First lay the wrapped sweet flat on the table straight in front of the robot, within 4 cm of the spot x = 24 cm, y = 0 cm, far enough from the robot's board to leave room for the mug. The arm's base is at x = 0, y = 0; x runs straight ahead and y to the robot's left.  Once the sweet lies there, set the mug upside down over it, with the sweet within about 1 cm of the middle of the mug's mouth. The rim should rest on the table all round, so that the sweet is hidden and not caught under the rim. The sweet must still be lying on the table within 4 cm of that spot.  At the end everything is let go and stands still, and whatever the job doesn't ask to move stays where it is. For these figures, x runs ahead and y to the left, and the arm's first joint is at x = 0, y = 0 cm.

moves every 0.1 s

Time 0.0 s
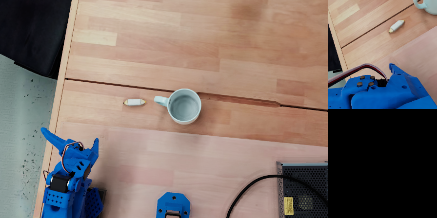C582 R438695257513582556579525445115

R503501503500504502494
R506501506500507503494
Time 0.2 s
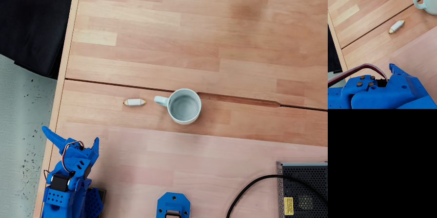C582 R438695258513582555578526443113

R514503510497516506481
R519504515497522509484
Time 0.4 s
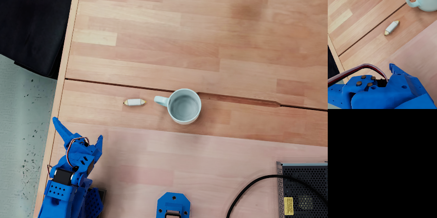C582 R441696260516584552568529433102

R522506517496524510473
R522506518496524511481
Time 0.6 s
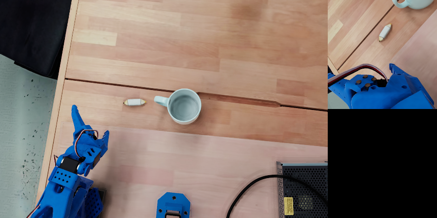C582 R446697263518586547553532422086

R524507519497525511470
R526507520497525511479
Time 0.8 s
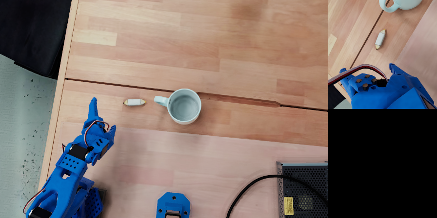C582 R451698267519589542536534413069

R526507521497524510469
R525507521498523510479
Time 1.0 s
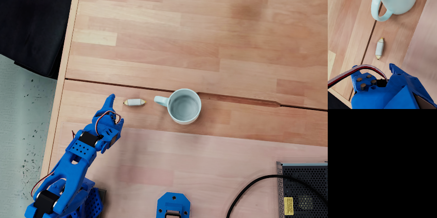C582 R456699271519591538518535408051

R519506515498517507480
R513504509499511505490
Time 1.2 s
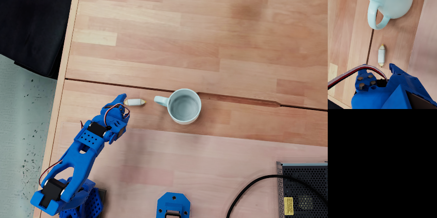C582 R459700274519592535506534406040

R506501505500506502494
R503500502
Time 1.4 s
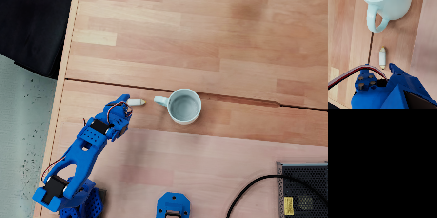C582 R460701275519592534503535406037

hold
hold
hold
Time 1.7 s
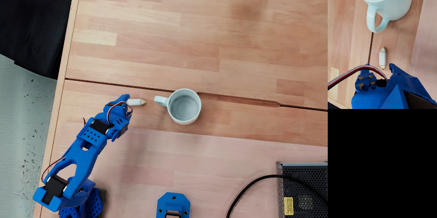C582 R460701275519592534503535406036

R502503503496501502500
R503505505493500504500
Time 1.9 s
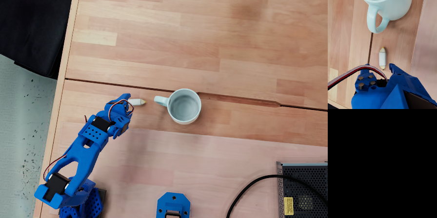C582 R460701275517594531502531405036

R504509506490500506500
R505512507487501507500
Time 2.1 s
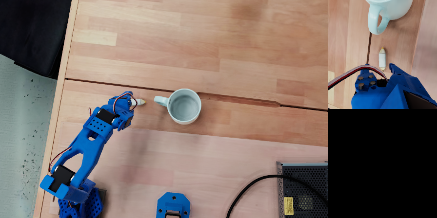C582 R461703277513596523501523403036

R503513505491500505500
R501514503495500503500
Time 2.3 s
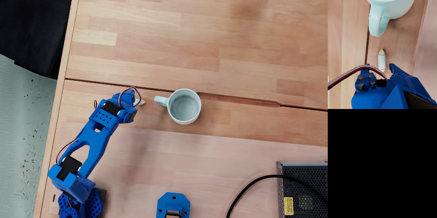C582 R462706277510598517500517402036

R501512501497500502500
R501511501
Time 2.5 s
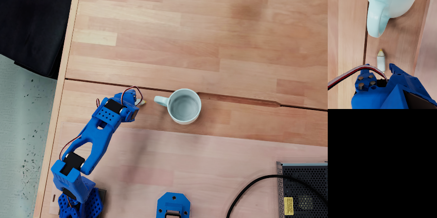C582 R462708277508599515500515401036

R500508501
R500505501500500500500
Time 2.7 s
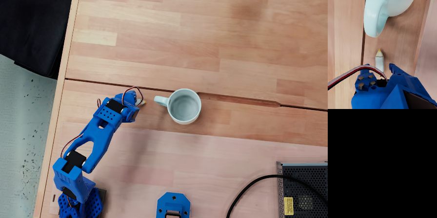C582 R462710277508599514500514401036

R501502501
R501501501
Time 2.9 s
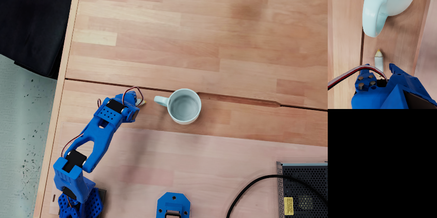C582 R461710277507599513499513401036

R501500502
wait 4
R501502501
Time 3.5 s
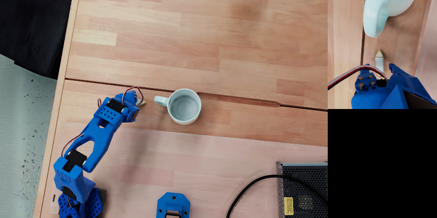C582 R462710277508599514500514401036

R500504501
R500503500
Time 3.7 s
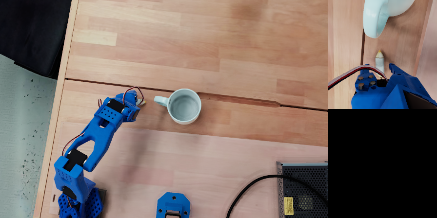C582 R462711277508599514500514401036

hold
hold
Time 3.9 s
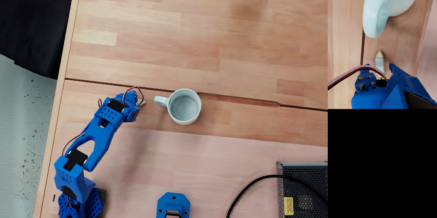C582 R462711277508599514500514401036

hold
R500502500
R500504500
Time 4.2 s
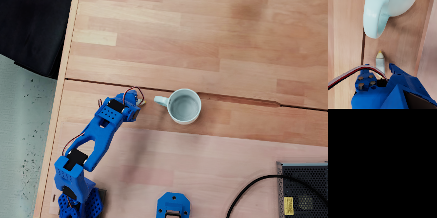C582 R462711278508599515500515401036

R499504499
R499502499
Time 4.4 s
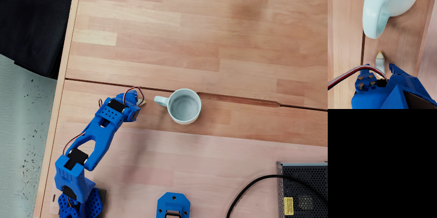C582 R462712278508599515500515401036

hold
hold
R500502499
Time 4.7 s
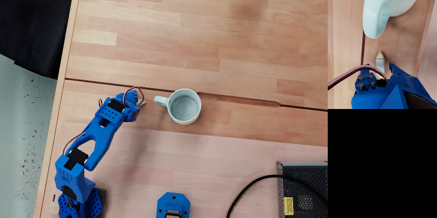C582 R462712278508599515500515401036

R500504499
R500503500
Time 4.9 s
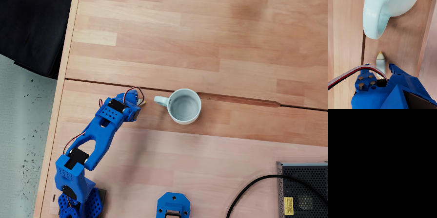C582 R462712278508598515500515401036

hold
hold
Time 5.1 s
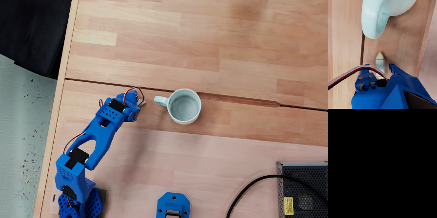C582 R462713278508599515500515401036

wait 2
R499503499
R500504499
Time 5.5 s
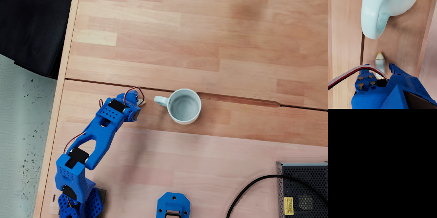C582 R462713278508599515500515401036

R500503500
R500502500
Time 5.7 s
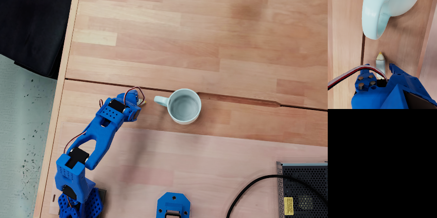C582 R462713278509598516500516401036

R500502499
R499502499
R500502499
R500502499
R500502499
R500502499
R500502499
R500502499
R500502499
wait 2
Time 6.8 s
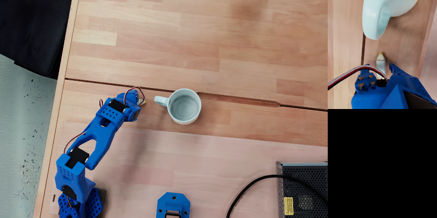C582 R462713278509598516500516401036

R500500499499500500476
R499498499499500501476
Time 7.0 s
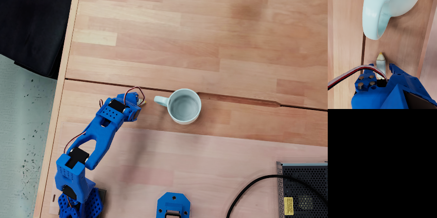C582 R462713278509598516500516401022

R499498500499500500472
R499498500500500500484
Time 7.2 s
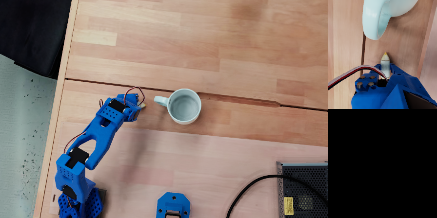C582 R462713278509598516500516401014

R499494499499500500487
R500489500500500500487
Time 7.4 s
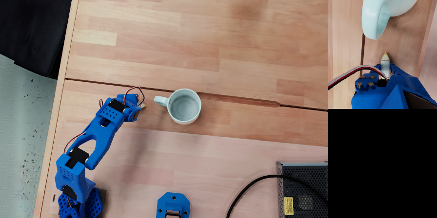C582 R462713278508599514499515401014

R492482505501502501487
R484478510502504501490
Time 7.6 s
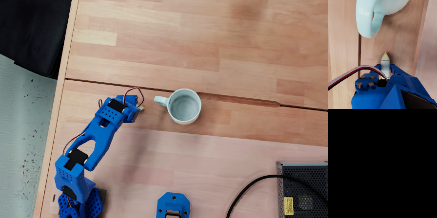C582 R461711277506599512494512401014

R471483518503507502490
R459490525504508503490
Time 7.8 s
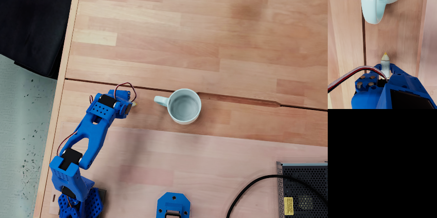C582 R455709281506599514486514402014

R461498521503506503490
R468503516502504503490
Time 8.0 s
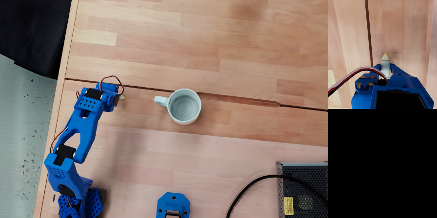C582 R448709284504599514480515403014

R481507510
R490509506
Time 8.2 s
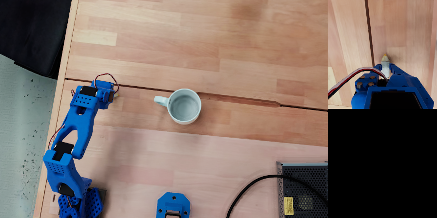C582 R446711286504599516479516404007

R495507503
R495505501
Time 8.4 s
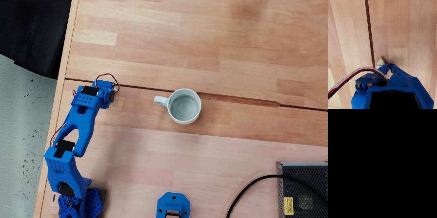C582 R446713287504599516479517404000

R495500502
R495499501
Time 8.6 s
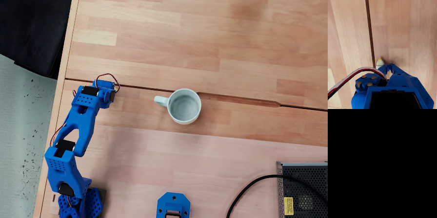C582 R446713287504599517479517404000

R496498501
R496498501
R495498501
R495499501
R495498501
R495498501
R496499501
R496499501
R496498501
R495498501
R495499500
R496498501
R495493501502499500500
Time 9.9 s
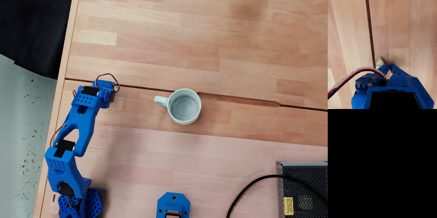C582 R446713287504598517479517404000

R495489500504499499500
R495483498508499499514
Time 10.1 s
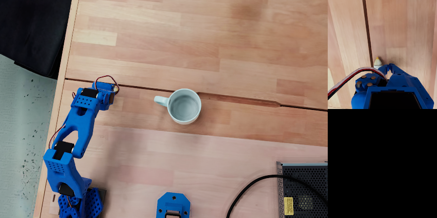C582 R446712285504598518479519404001

R495477499512499498509
R495479498514499498525
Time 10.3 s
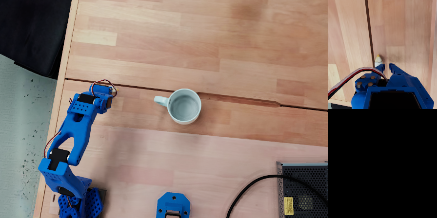C582 R446709285506596526479527406011

R494485497515499498518
R494490497512499498522
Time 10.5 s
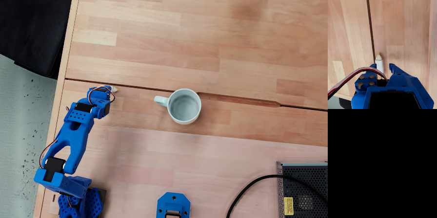C582 R445707284508594534479535409026

R494492498509499499512
R495493500505499499507
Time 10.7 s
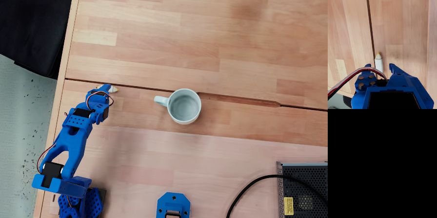C582 R445706283509592538479539410034

R496494502503498500500
R496495503
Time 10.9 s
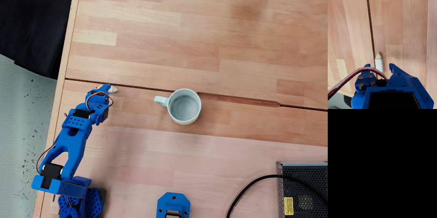C582 R445706283509592539479540411035

R496495503
R496495503
R496495502
R496495502
R496495503
R496495503
R496495503
R496495503
R496495503
R496495502
R495497505497497500500
R494499507493496501500
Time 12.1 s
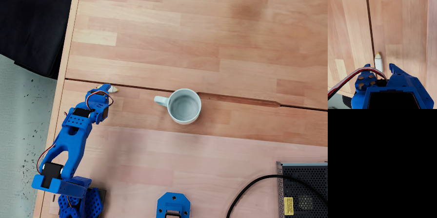C582 R445706283508593536479536409035

R493503511487494502506
R492507512482494502506
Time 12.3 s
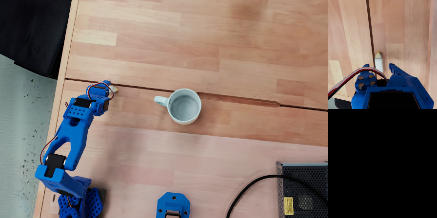C582 R444708285505597524479525405038

R493508511487494502505
R493509507492495501500
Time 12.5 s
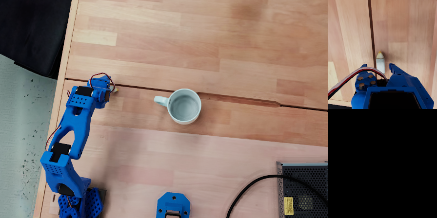C582 R444710287503599516481516403041

R495509504495497501500
R495509503497497500500
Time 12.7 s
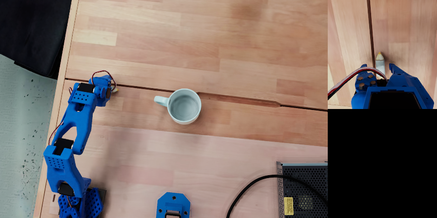C582 R444713287502599513481513403041

R495505502499497500500
R495503501
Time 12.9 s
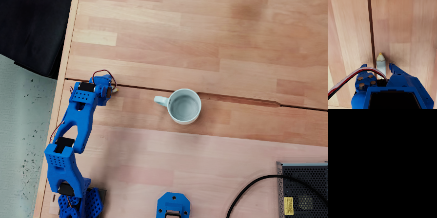C582 R444713287502599513481513403041

R495503500499497500500
R495502500
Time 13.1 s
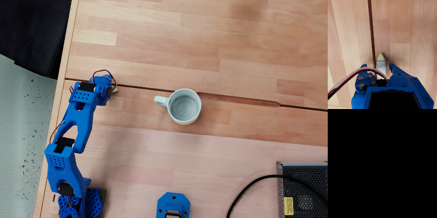C582 R444713288503599513481513403041

R495502500
R495501500
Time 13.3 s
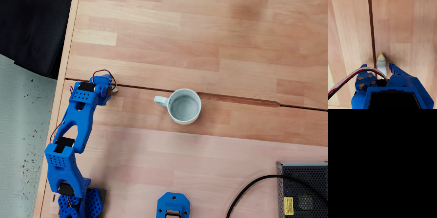C582 R444713288503599513481513403041

R495501500
R495501500
R495501500
R495502499499497500500
R495502499
R495501500
R495501500
R495501500
R495501500
R495500499499497500486
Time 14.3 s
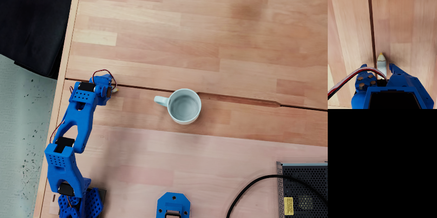C582 R444713288503599513481513403039

R495500499499497500486
R495499499499497500475
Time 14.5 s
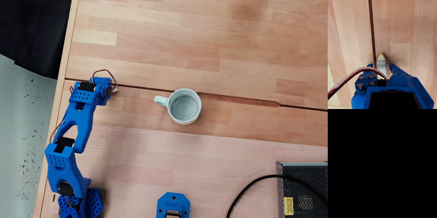C582 R444713288503599513482513403027

R495498498499497500482
R495499498499497500489
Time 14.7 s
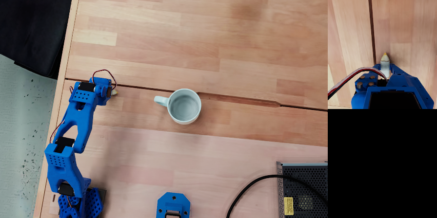C582 R444713288503599513482513403016

R495499498
R495499498
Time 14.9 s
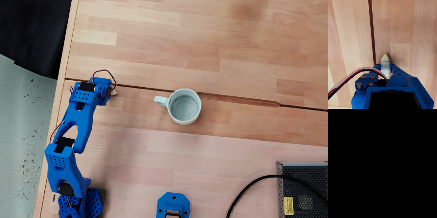C582 R444713288503599513482513403015

R495499498
R495499499
